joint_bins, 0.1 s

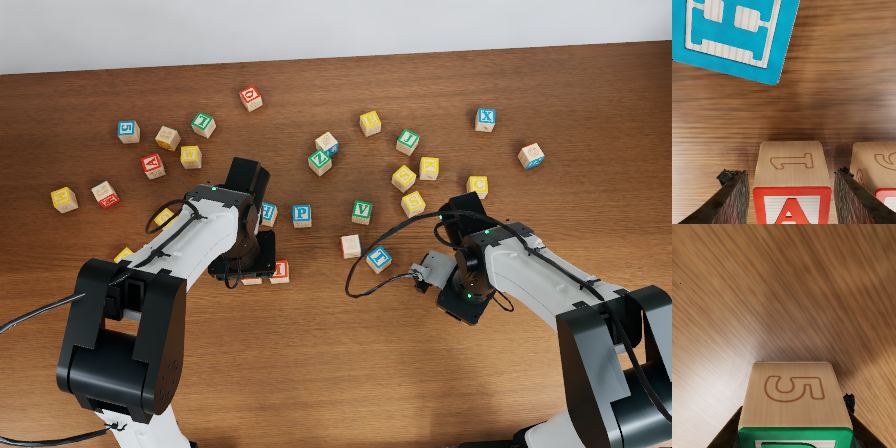R joints 14 98 47 -40 0 -41, 249 -185 24, -1 0 -100, 82 -58 -1, 29. L joints -17 111 67 -46 0 -16, 318 156 25, -2 0 -100, 1 -100 0, 41. Camera 36 15 924, 37 -1 -93, -5 -100 -1

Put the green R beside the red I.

128 128 128 128 128 128 52 128 128 127 128 128 128 102
